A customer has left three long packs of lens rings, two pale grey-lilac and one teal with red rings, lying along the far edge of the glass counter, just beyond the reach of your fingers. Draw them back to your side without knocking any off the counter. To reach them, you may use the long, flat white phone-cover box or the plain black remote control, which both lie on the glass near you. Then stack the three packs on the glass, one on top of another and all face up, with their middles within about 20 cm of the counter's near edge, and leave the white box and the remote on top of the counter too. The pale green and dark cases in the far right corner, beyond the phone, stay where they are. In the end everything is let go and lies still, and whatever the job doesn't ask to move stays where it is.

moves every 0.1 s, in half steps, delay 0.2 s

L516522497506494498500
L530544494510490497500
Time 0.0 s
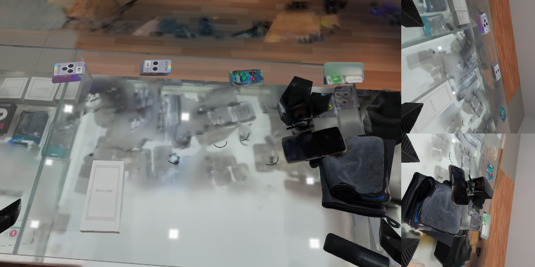C560 R598658298487558580598497518103e578648177 L405662312536559572589500455104e436654206

L567564480519480491500e547478355
L590570473525470491500e513438286
L617592451527466492500e500404264
L636608440531460486500e496392297
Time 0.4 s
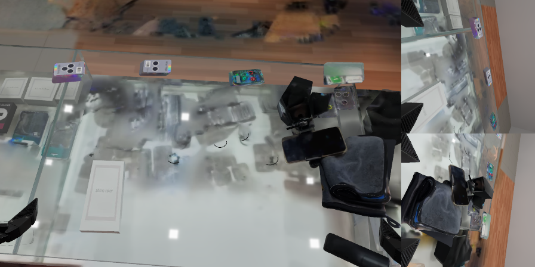C560 R598658298487558580598497518103e578648177 L415669314526544586595506469104e443650188

L640610434533456482500e505410356
L639612428531456480500e513442417
L614584439521470481500e516472463
L585552459511484487500
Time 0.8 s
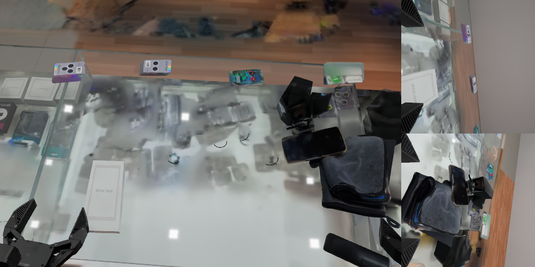C560 R598658298487558580598497518103e578648177 L433681308505522597600505493104e444641167

L537516486504494496500
L512506497e496500502
Le488500501
hold
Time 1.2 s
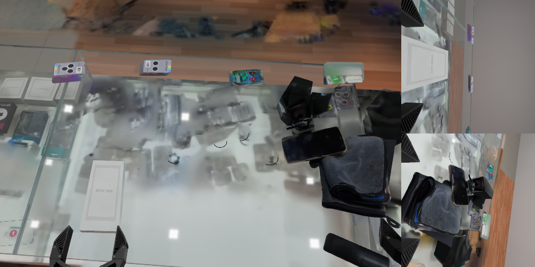C560 R598658298487558580598497518103e578648177 L443688303500518598600500500104e446638164

hold
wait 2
L500510506
L499520514
L499532518e464518530
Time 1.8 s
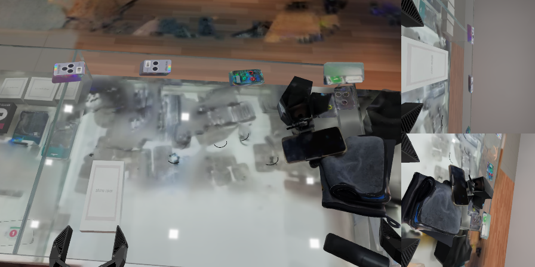C560 R598658298487558580598497518103e578648177 L443689304500518598600500500104e443639166

L499536520e454520535
L503536514
L503528510
L502516506500500500460e477506517
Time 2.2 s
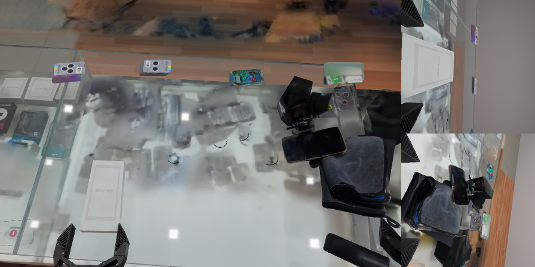C560 R598658298487558580598497518103e578648177 L443695306500518598600500500104e439642169

L502506504500500500460e475502509
L504500502500502500460
L502500500500500500460
L500500500500500500460
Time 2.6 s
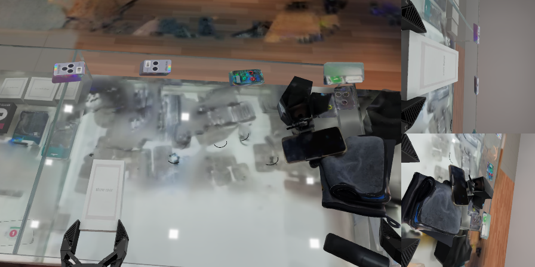C560 R598658298487558580598497518103e578648177 L443696307500518598600500500092e437643172

L500500500500500500460
L500478500
L500456500
L491418513498498500490e449472481
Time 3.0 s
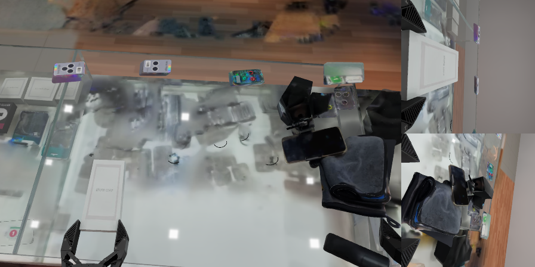C560 R598658298487558580598497518103e578648177 L444694307500518598600500500092e434641170

L484396525496496500490e431468486
L474406563490496499490
L454442591480492499490
L439446621480488499490
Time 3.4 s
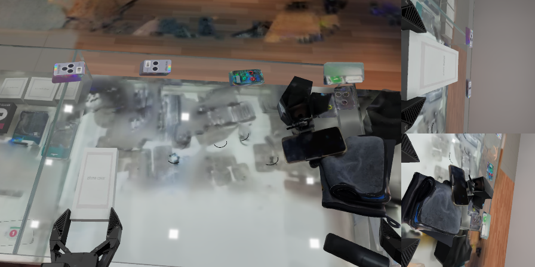C560 R598658298487558580598497518103e578648177 L440682312497525597600498504092e427640172

L436442632482486499490
L434444638482486499490
L432442640484486499490
L430442636484486499490
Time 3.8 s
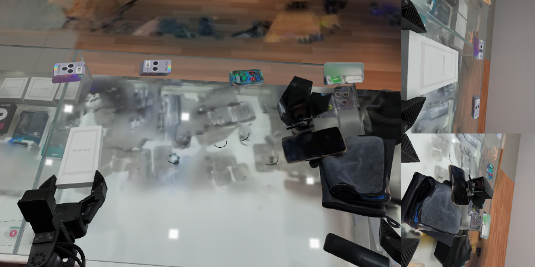C560 R598658298487558580598497518103e578648177 L427677336488547588599499514092e423648197

L436446628484486499490
L452464599490490497490
L470484572496492498490
L484500533
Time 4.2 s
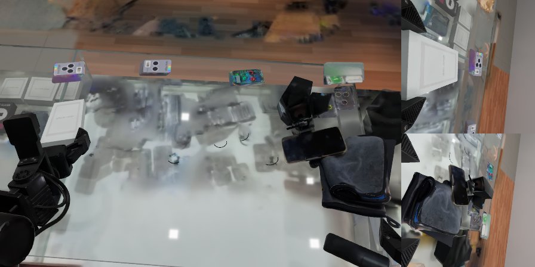C560 R598658298487558580598497518103e578648177 L417672355482556581598500521092e423650221

L497498514
L500496504
hold
hold
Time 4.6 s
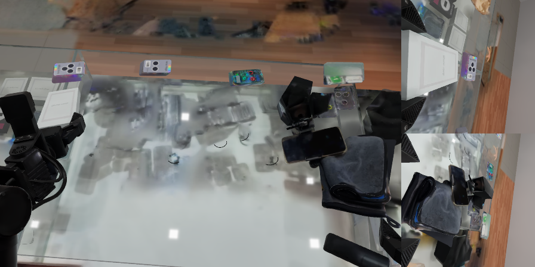C560 R598658298487558580598497518103e578648177 L415672359481557580597500523092e423649230

L495494520
L492488540
L483484579
L477484609
L472484631
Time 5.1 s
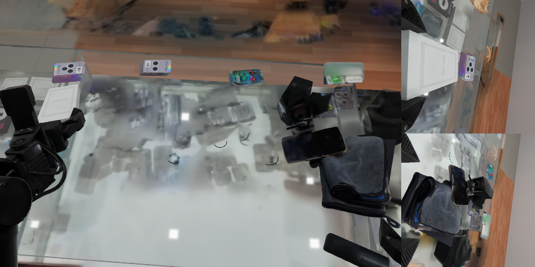C560 R598658298487558580598497518103e578648177 L413672370481558579597500523092e423645240

L472484641
L474496627
L477502611
L488522569
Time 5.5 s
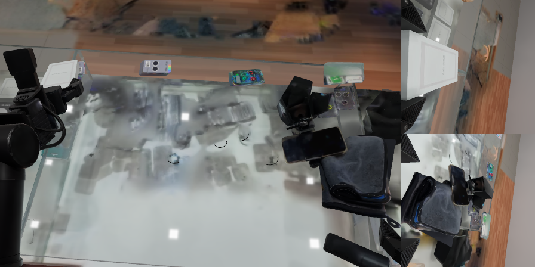C560 R598658298487558580598497518103e578648177 L408672392481557580597500523092e424636256

L498534536
L504534506498502498490
L504524492494500498490
L507502480492498498490e506510494
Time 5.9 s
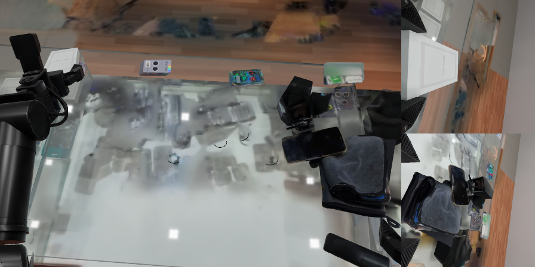C560 R598658298487558580598497518103e578648177 L406679400481558579597500523092e426629266

L510492469490498497490
L514488461492498498490
L515494451492498498490
L518498441492496498490
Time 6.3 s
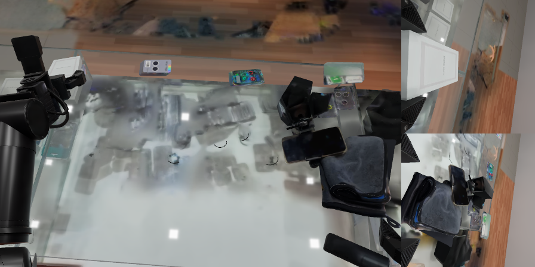C560 R598658298487558580598497518103e578648177 L408678394481563575597500525092e427632263

L518498437492496498490
L522502429492498496490
L523504423494500498490
L523508409
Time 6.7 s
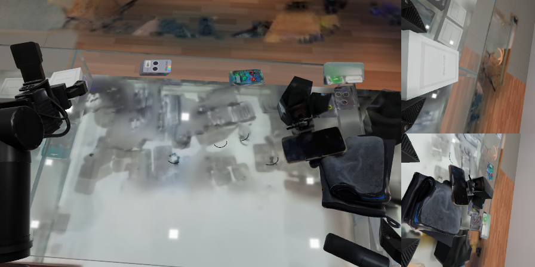C560 R598658298487558580598497518103e578648177 L411676382480568571596500527092e427638256

L526510399
L526512393
L529512392
L529510392
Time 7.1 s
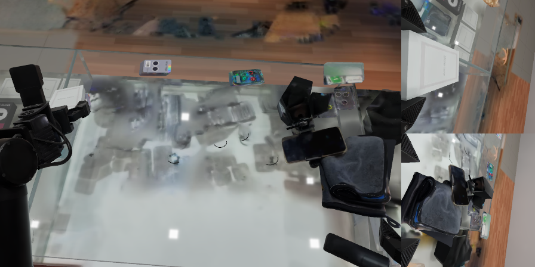C560 R598658298487558580598497518103e578648177 L416676364480568571596501526092e430646243

L529510392
L527510391e504522402
L527510389e498516398
L521512389
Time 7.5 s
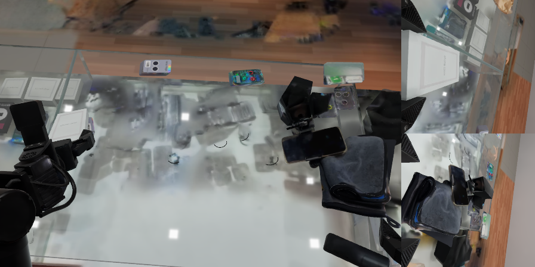C560 R598658298487558580598497518103e578648177 L423676344481568571597500526092e434653225

L525512389
L529510390
L527510387e493482379
L522504399e480474391
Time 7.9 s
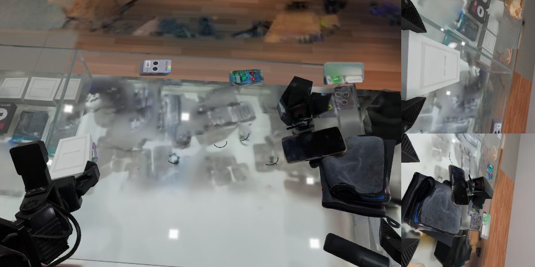C560 R598658298487558580598497518103e578648177 L428677323481568571597500526092e435654205

L517504411
L511488447
L505474476
L497452518e491514554
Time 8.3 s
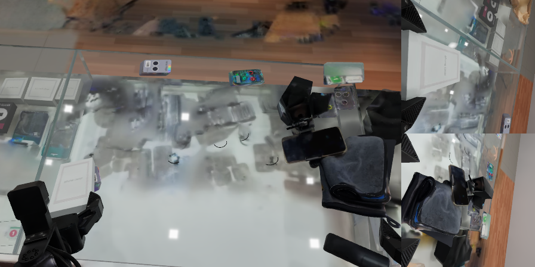C560 R598658298487558580598497518103e578648177 L432676307481569570597500526092e434651191

L495436548504500498490e486520593
L513460585508508502490
L540484609512514501490
L569502616510522501490e447492581
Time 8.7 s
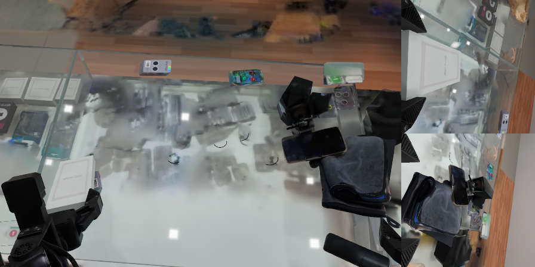C560 R598658298487558580598497518103e578648177 L433668314481568571597500525092e432653201

L571504620510524501490e445486589
L571506622510526503490
L571504622510524503490
L569502618510522503490
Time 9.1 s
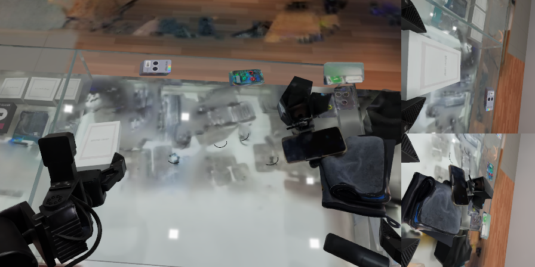C560 R598658298487558580598497518103e578648177 L447670337494563577600499509092e425651218

L565502612510520503490
L545504583508516502490
L531506556506510502490
L510502529e509498519
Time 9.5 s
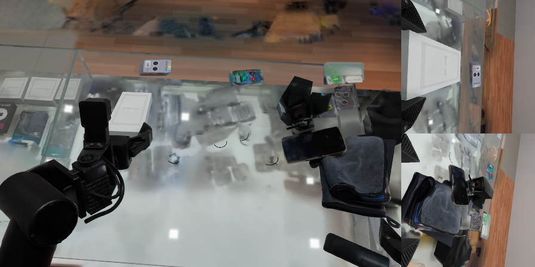C560 R598658298487558580598497518103e578648177 L460672358505558581600499494092e424648232

L505500510
L502496502
hold
hold
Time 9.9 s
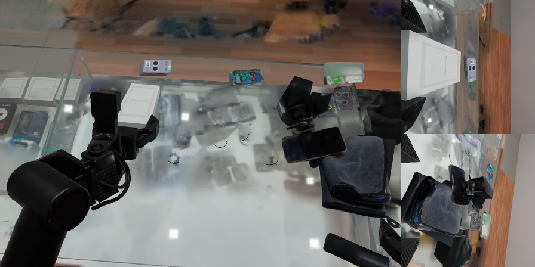C560 R598658298487558580598497518103e578648177 L461672361506557582600501493092e425647237

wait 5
L503492520498500500490
L504484540
L509482583494500500490
L515488611492502500490
L518486637492500500490
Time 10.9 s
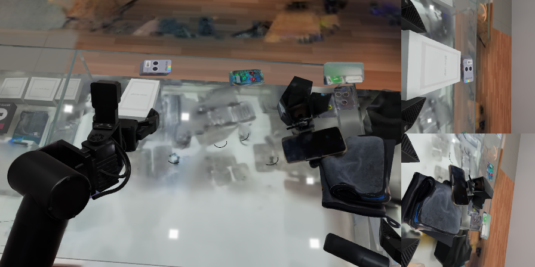C560 R598658298487558580598497518103e578648177 L462671369505560580600500493092e428643246

L517486647492500500490
L518492635492500500490
L515496621494500502490
L511518577
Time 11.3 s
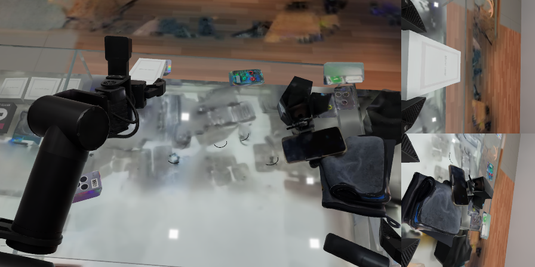C560 R598658298487558580598497518103e578648177 L464672395506565576600499493092e436631266

L508534537
L502536502494500502490
L499524484490500501490
L498496470490500501490
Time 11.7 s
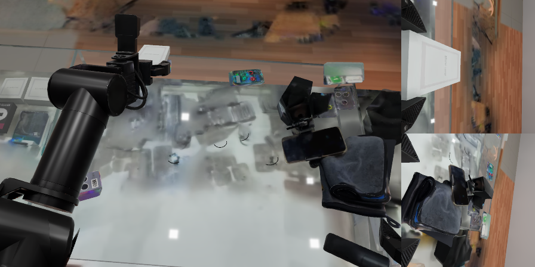C560 R598658298487558580598497518103e578648177 L466678405505567574600500493092e443620277

L495488454486500501490
L491490441484500501490
L490492437484500501490
L490498429488500499490
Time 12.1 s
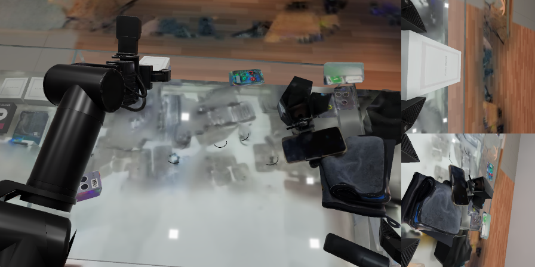C560 R598658298487558580598497518103e578648177 L465676395505575566600501492092e441622275

L491502423490500499490e468538466
L489510409492500500490e465552450
L482514401
L484514393
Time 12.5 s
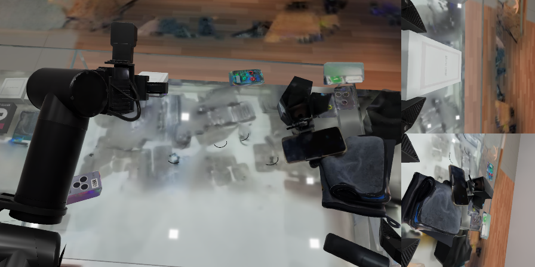C560 R598658298487558580598497518103e578648177 L465674381505579561600500492092e437629268

L489516387
L491516385
L493516385e485552415
L491514385e483544415
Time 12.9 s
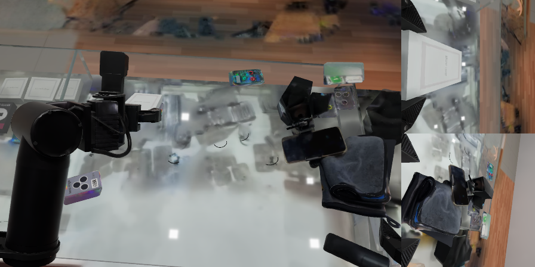C560 R598658298487558580598497518103e578648177 L462674360504579561600501492092e434641254

L483514387
L486510391
L494506395
L496498430e475510450
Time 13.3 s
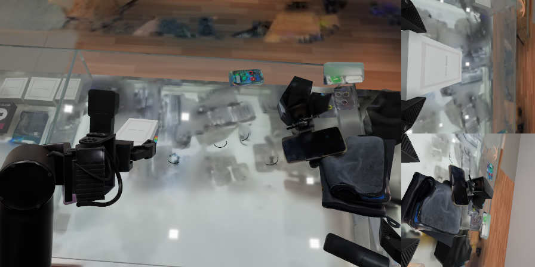C560 R598658298487558580598497518103e578648177 L460674339505579561600500492092e432648240

L496492460e461496478
L498470498
L505450520
L540462542506506498490e479478547
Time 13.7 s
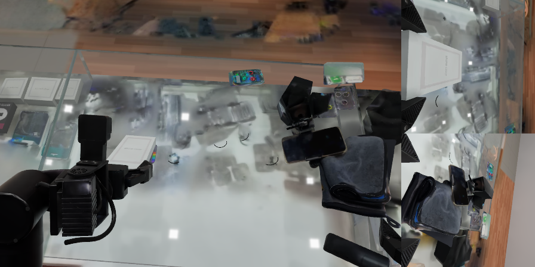C560 R598658298487558580598497518103e578648177 L460671329505579561600500493092e429650234

L569484548512512499490e492486532
L603510546516518499490
L625522550520520497490
L641524547520522493490e509496515
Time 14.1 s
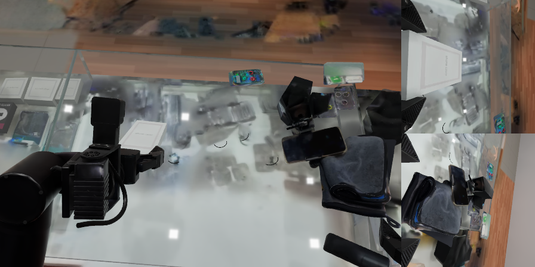C560 R598658298487558580598497518103e578648177 L471668339509574566599500487092e428647240

L640522544520522495490e507490524
L624526543518520499490
L620524539518520497490
L590518529512514499490
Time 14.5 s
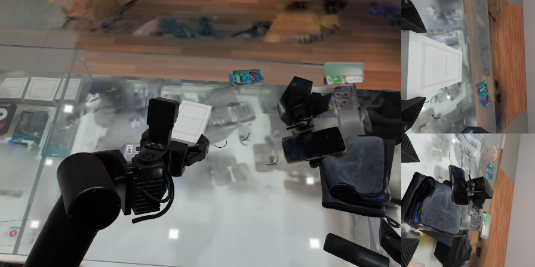C560 R598658298487558580598497518103e578648177 L501672351523561576596499472092e432647244

L563518518508510500490
L531506512504504498490
L510506501
hold
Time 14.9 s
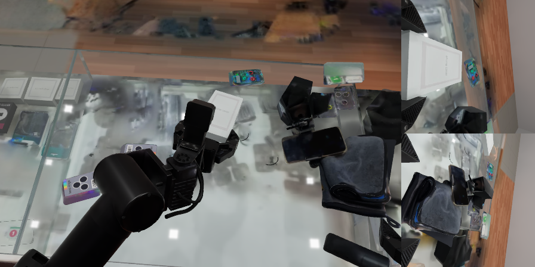C560 R598658298487558580598497518103e578648177 L512674355528557577594500466092e435646248

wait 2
L505498518
L510494539
L521490579502502500490
L530494608
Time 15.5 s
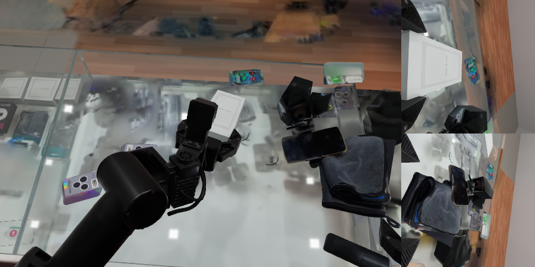C560 R598658298487558580598497518103e578648177 L513674360528558577594499466092e439643253

L534494630502502500490
L540494639502504500490
L536496630
L533498618
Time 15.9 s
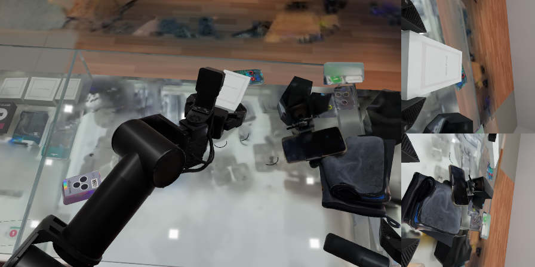C560 R598658298487558580598497518103e578648177 L519676385530557576593499464092e451631267

L524516574
L514528537
L497534510
L478524507501502512490
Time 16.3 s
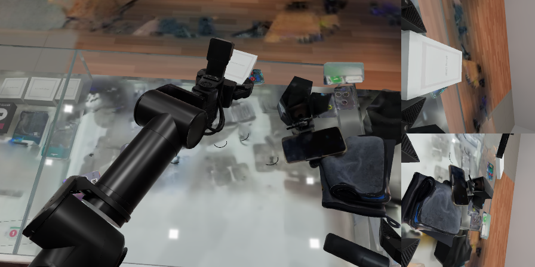C560 R598658298487558580598497518103e578648177 L525680396532557576593495464092e462619276

L487502487492502506490
L486484473488502507490
L482468465483502509490
L478464459479502509490
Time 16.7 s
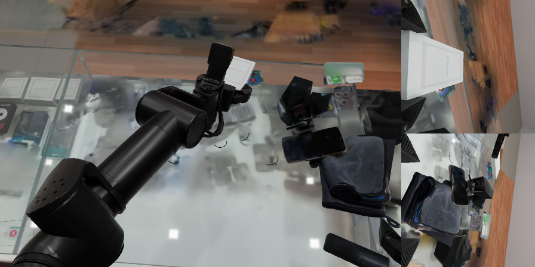C560 R598658298487558580598497518103e578648177 L521681393528564571593500463092e459615279

L477466455477502509490
L475470454475500511490e475466517
L469484442482500507490e456492505
L464492434490502507490
